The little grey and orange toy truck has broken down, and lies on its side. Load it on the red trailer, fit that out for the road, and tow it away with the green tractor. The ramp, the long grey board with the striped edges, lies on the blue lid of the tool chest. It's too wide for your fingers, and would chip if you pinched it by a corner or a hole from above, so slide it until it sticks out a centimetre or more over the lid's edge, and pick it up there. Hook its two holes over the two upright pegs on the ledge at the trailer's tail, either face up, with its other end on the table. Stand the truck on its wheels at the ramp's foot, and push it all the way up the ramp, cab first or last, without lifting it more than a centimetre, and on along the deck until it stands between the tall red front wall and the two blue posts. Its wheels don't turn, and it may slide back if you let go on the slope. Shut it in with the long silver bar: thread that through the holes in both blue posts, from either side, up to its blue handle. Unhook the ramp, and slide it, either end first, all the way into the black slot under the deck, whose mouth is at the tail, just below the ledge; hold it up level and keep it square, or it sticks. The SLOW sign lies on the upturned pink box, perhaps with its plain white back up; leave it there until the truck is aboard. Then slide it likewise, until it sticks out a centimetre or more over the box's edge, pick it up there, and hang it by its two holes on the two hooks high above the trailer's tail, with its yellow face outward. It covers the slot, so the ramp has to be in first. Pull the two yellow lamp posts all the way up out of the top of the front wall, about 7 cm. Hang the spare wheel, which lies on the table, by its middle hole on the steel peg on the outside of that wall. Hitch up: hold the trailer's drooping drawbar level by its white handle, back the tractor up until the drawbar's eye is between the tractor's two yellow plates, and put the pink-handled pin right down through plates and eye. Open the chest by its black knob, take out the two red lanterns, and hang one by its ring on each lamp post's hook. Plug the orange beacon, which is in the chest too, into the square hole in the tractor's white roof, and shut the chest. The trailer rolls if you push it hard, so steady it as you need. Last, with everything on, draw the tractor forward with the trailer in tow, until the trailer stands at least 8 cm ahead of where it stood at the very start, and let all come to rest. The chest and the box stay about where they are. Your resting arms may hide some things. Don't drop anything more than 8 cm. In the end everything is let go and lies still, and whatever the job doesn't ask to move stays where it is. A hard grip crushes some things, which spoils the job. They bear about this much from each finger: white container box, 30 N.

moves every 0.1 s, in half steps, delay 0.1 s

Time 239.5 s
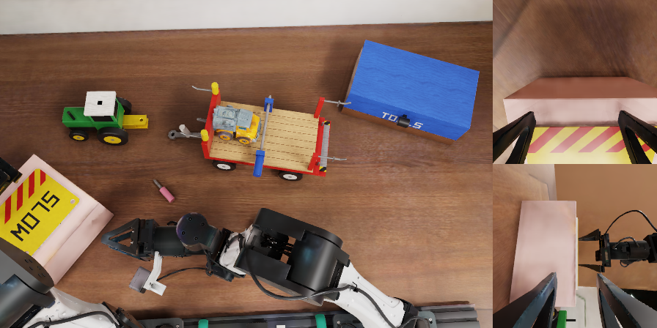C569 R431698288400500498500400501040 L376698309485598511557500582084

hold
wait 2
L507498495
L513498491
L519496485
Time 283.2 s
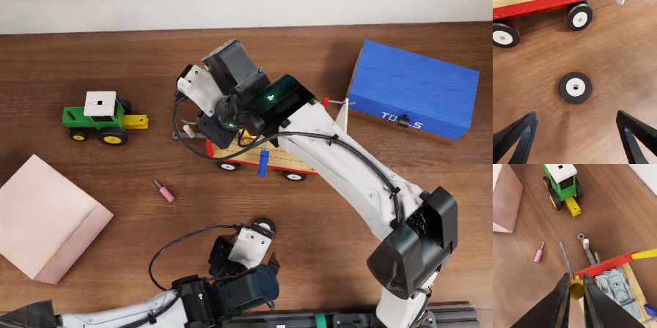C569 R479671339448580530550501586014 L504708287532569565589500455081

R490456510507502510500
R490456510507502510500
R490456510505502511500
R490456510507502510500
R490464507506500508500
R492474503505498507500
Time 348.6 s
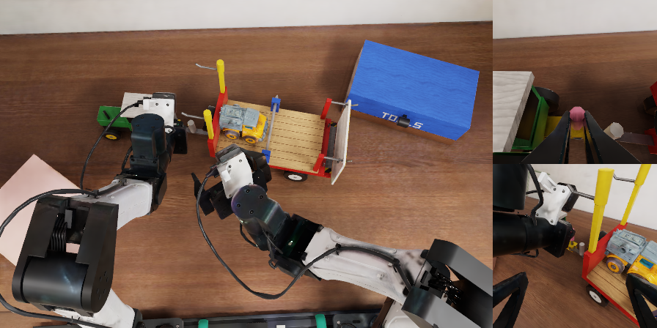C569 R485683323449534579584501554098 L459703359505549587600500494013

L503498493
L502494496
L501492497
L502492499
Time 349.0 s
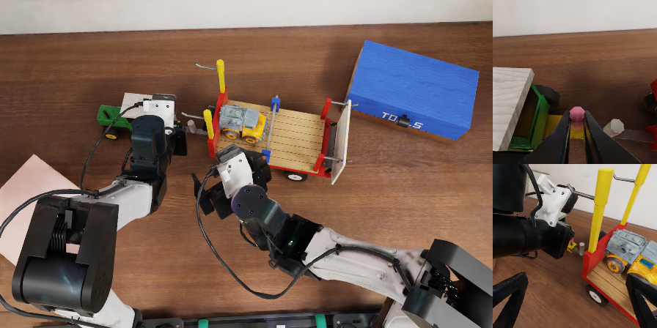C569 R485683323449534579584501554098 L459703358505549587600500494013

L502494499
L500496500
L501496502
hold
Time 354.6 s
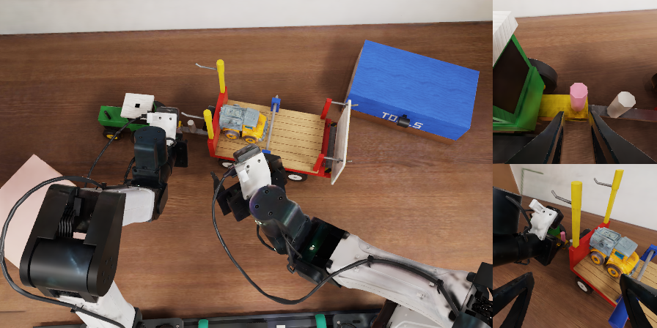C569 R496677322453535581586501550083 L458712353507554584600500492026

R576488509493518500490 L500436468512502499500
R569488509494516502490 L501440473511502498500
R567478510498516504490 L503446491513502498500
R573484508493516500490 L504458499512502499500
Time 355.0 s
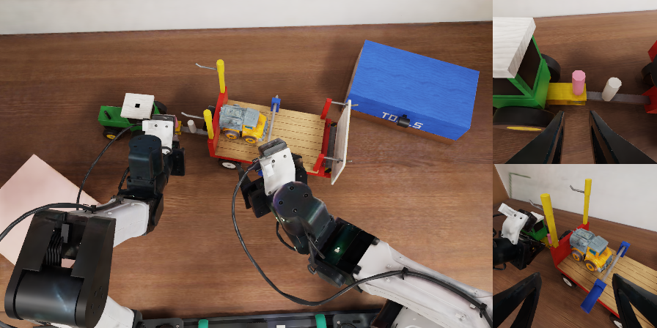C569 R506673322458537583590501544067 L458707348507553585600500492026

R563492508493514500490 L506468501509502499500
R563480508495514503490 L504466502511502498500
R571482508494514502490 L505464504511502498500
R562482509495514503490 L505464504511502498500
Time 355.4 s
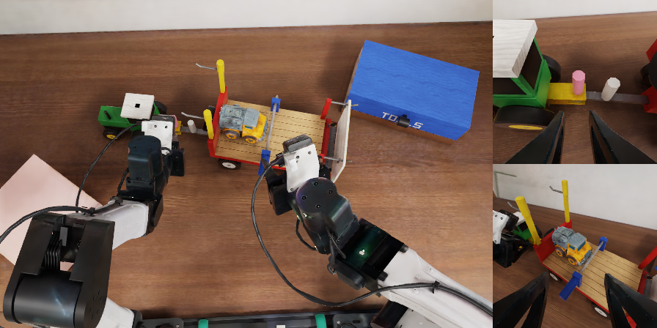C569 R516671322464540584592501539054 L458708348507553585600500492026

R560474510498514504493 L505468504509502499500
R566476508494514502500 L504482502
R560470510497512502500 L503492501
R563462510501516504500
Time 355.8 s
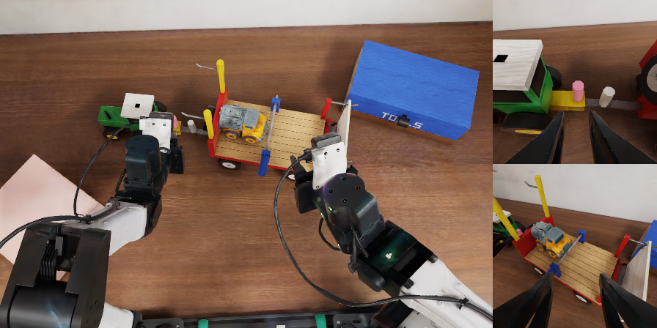C569 R529670322473544586595501530046 L458704348507550587600500492026

R570462510501518504500
R574466510498520504500
R577474506497526502500
R578486500497528502500
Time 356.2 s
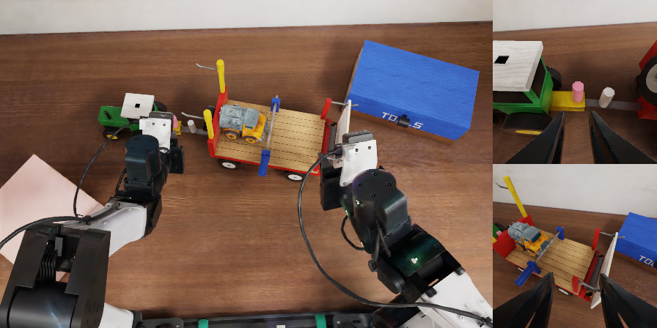C569 R541669321482547587598501519046 L458703348507549587600500492026

R574494498497530502500
R580502494495536503500
R584518489491540501500
R581522488491538501500
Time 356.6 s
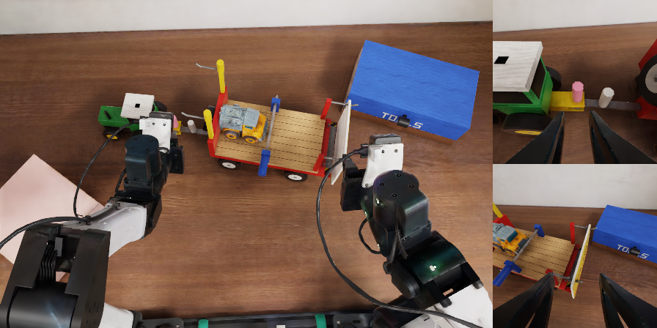C569 R551669320493549587600502507046 L458703348507549587600500492026

R588522493490538500500
R594526496489538498500
R571522498491530497500
R557530512492522498500
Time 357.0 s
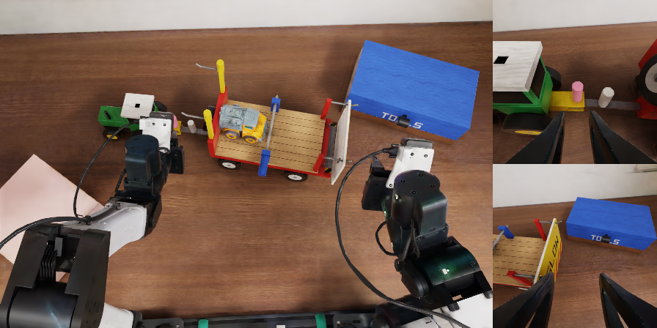C569 R565671318510552585599501487046 L458703348507549587600500491026

R555542528493520500500
R550554541493518500500
R535568544487510499500
R528570544487508499500
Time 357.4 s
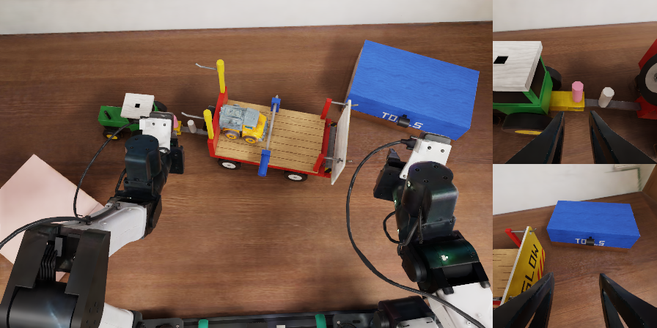C569 R572676325518552583597502477046 L458703348507549587600500491026

R529570543488508501500
R534568542490508500500
R537570540488508501500
R537570540488508501500
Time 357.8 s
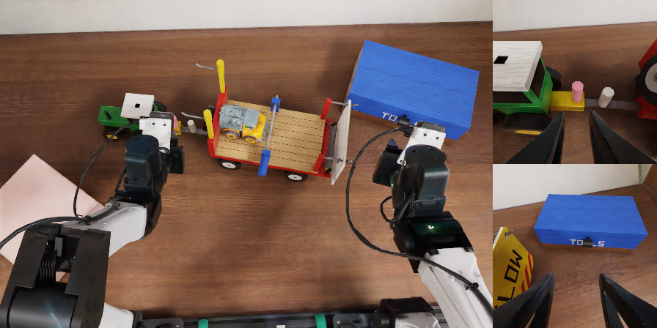C569 R577684333522553582596502473046 L458703348507549587600500491026

R534568540488506501500
R526556524488504501500
R522550519491504501500
R522540521494504502500
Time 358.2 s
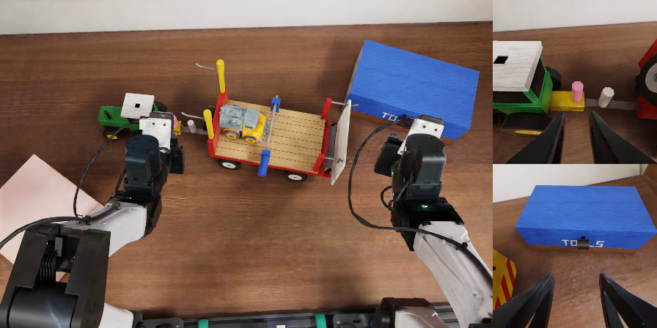C569 R580691338524555580596501471046 L458703348507549587600500491026

R524544520491506501500
R520540515491506501500
R518526516496504501500
R520518518
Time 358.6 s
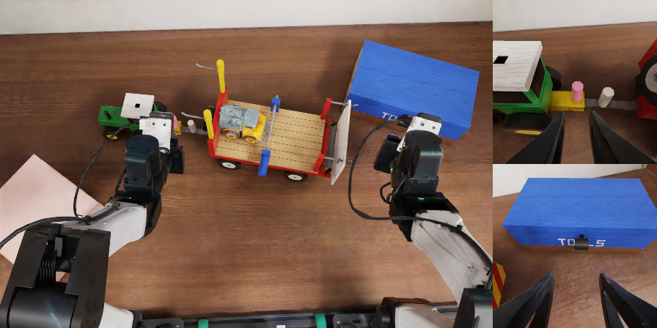C569 R582696341524557578595501469046 L458703348507549587600500491026

R520518518496504501500
R518516519
R517510522500506500500
R518504526
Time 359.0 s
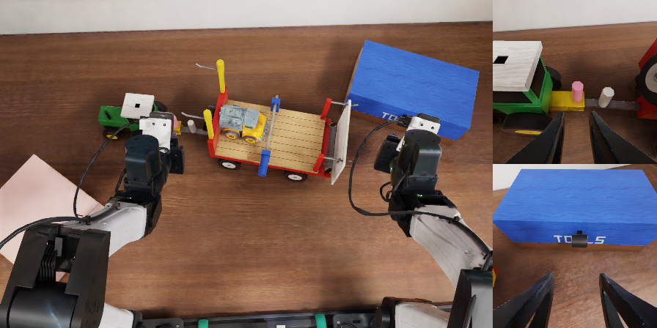C569 R583700342525559577595501469046 L458703348507549587600500491026

R517502522
R517498518
R516494516
R516492516
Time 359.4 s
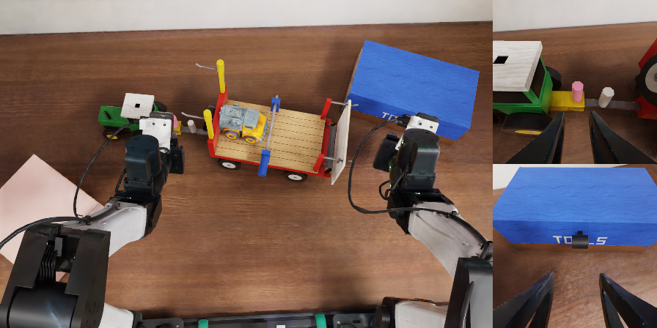C569 R583701343525559577595501469046 L458703348507549587600500491026

R516492516
R517492515
R512494511
R506498505
R504500502
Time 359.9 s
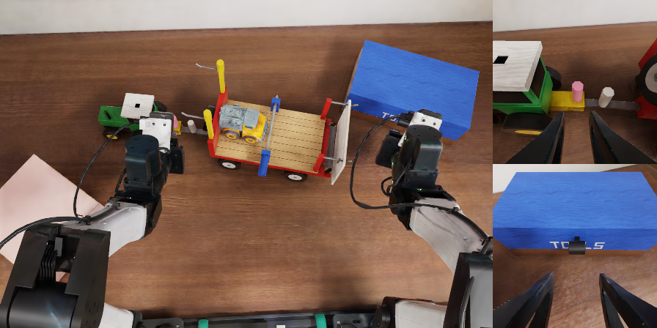C569 R585700345526558577595501467046 L458703348507549587600500491026

hold
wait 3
R506510520
R512520538
R513530544
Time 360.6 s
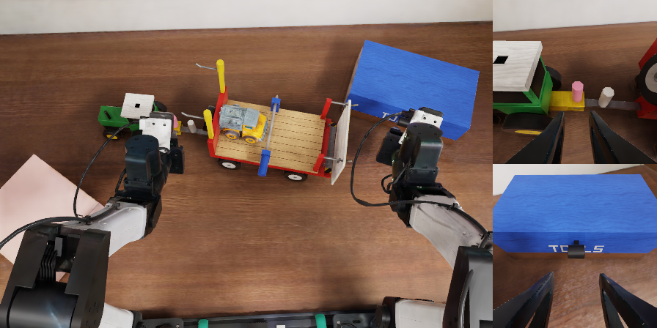C569 R586701348527557578594501466046 L458703348507549587600500491026

R510532536
R507526532
R502518525
R499516520
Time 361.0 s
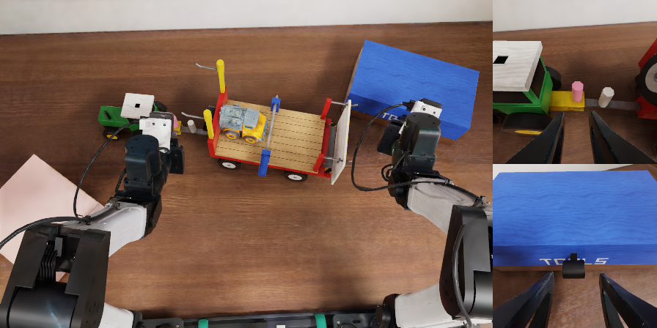C569 R589705354529558577593500464046 L458703348507549587600500491026

R497514517
R497514514
R497514514
R497512514
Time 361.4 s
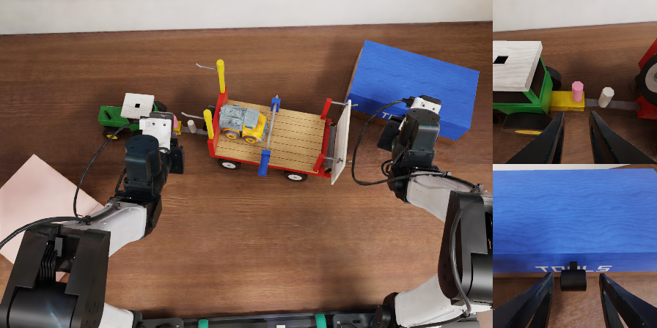C569 R590707357529557577593500464046 L458703348507549587600500491026

R496514515
R495512511
R493510505
R493506500
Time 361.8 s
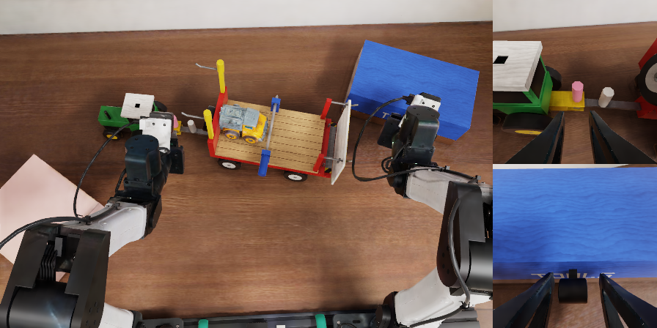C569 R591708359529557577593500464046 L458703348507549587600500491026

R493504500
R493506500
R493506500
R493506500
R494504499
R496502498
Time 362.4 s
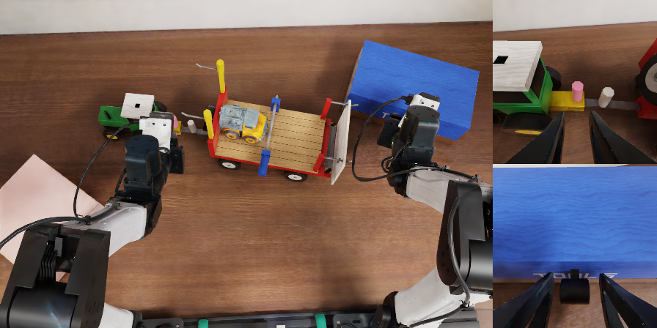C569 R590708359528558577594501466046 L458703348507549587600500491026

R499502498498500501495
R499502498498502501495
R499502498498502501494
R499502498498502501494
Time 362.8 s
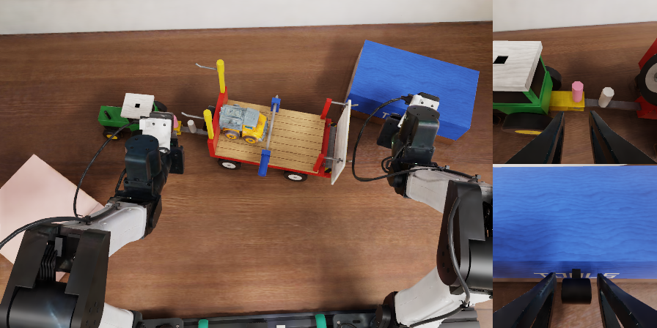C569 R590709359527558577594501466040 L458703348507549587600500491026

R498500501500500500494
R498500501500500500494
R498498501500500500494
R498498501500500500494
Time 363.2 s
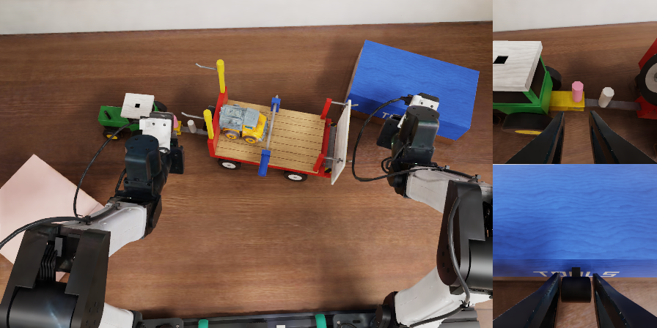C569 R590709359527558577594501466032 L458703348507549587600500491026

R501498502500500500494
R501498502500502500494
R500500500500500500494
R502500499500500500494
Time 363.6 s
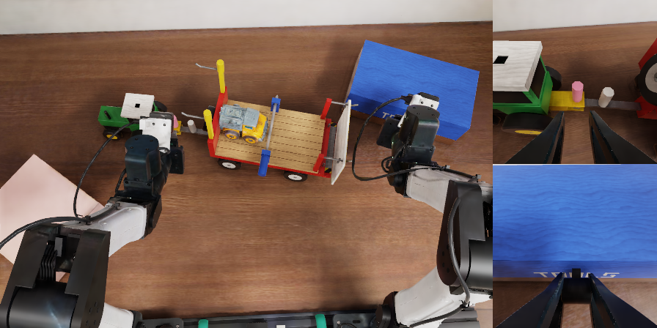C569 R590709359527558576594501466024 L458703348507549587600500491026

R502500499500502500495
R500500500500500500495
R502500499500500500507
hold
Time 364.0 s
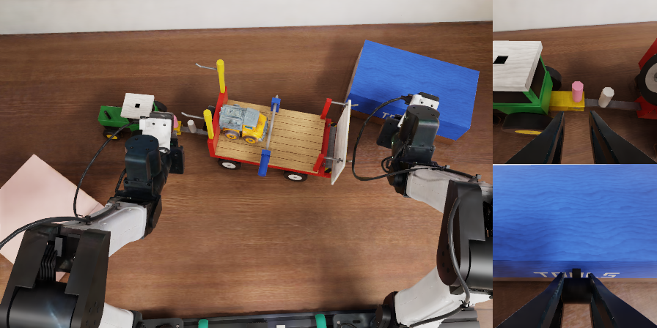C569 R590709359527558576594501466024 L458703348507549587600500491026

hold
hold
R498476497
R497452495
R499422496504500499500
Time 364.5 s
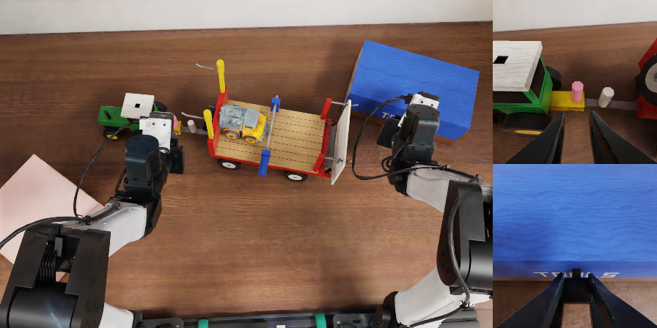C569 R590708359527560576594500466024 L458703348507549587600500491026

R501400497509502499500
R503392505509502499500
R506392513509502499500
R511392524511502498500
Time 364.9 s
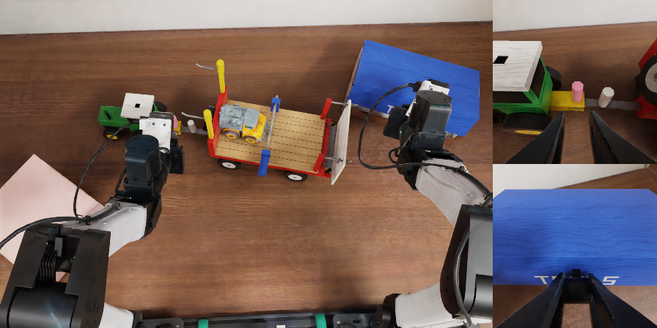C569 R590697359527561575594500466024 L458703348507549587600500491026

R515388533512502497500
R517386542515500497500
R517382554518500495500
R517394556519500496500
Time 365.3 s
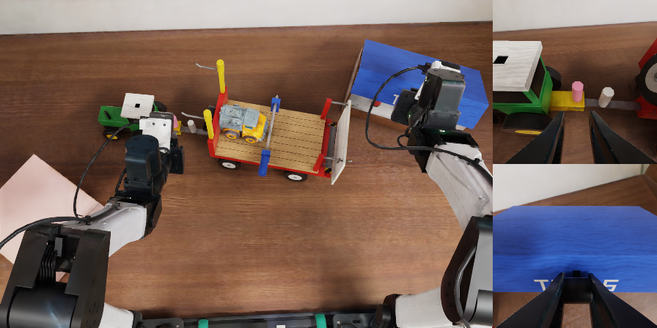C569 R591684363527562574594500466024 L458703348507549587600500491026

R516418552517498496500
R512454538507498500500
R510464536
R512466538
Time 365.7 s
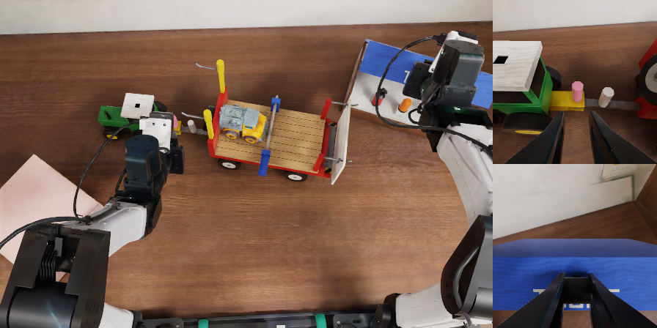C569 R594673371528556578594500465024 L458703348507549587600500491026

R513470540
R513476540
R513478540
R513484540
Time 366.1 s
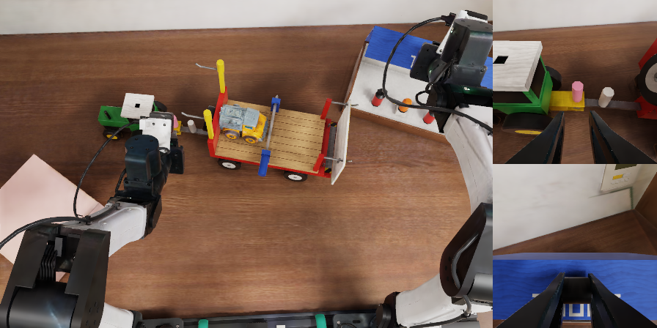C569 R596668376529555578594500465024 L458703348507549587600500491026

R513486540
R514488541501500502500
R514490541
R514492541
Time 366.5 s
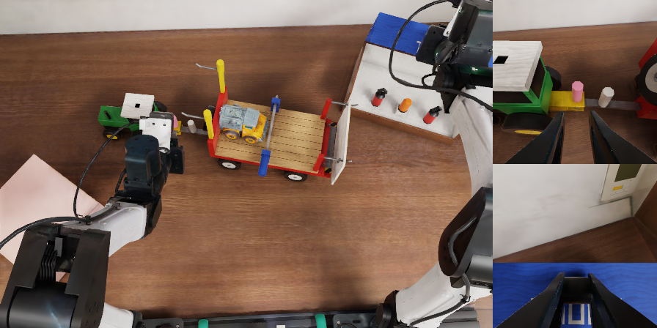C569 R598664384529555579594500465024 L458703348507549587600500491026

R514496541
R514496541
R514498541501500502500
R514500541
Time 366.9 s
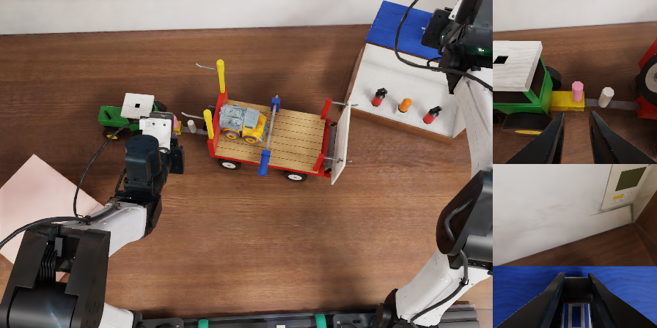C569 R601661390529554579594500465024 L458703348507549587600500491026

R515500543
R515502543
R514502541
R508504529
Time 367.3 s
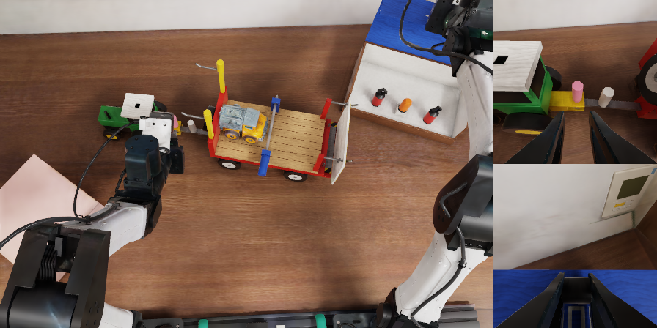C569 R603660397529554579594500465024 L458703348507549587600500491026

R508504526
R507504524
R506502527
R506502523
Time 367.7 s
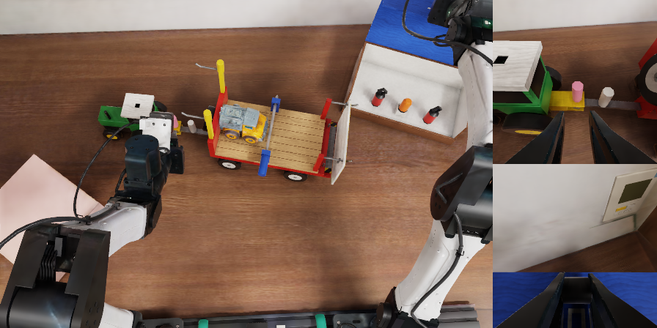C569 R605660401529554579594500465024 L458703348507549587600500491026

R505502521
R505502518503498501500
R505502521
R505502521
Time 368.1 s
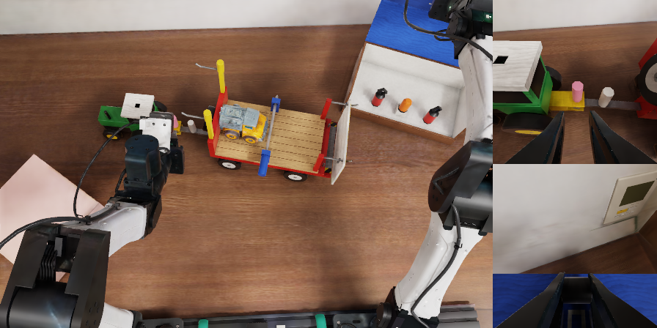C569 R605660403529554579594500465024 L458703348507549587600500491026

R504500517
R503500508
R501500504
hold
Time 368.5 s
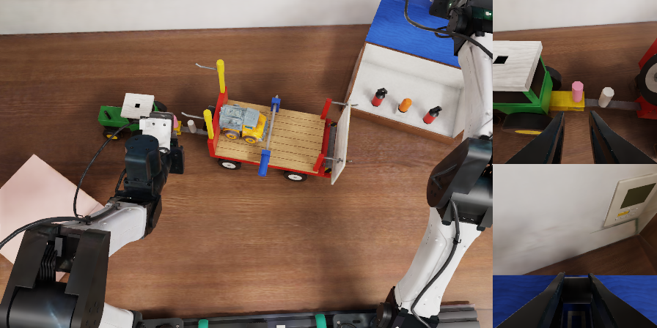C569 R606660405529554579594500465024 L458703348507549587600500491026

hold
hold
hold
hold
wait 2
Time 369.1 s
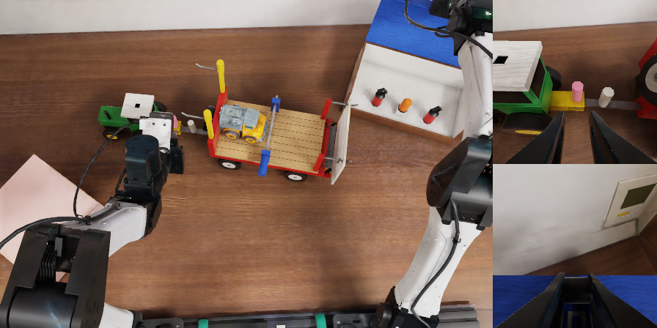C569 R606660405529554579594500465024 L458703348507549587600500491026

R500500500501500502522
R500500500500500500522
R500500500500500500512
hold
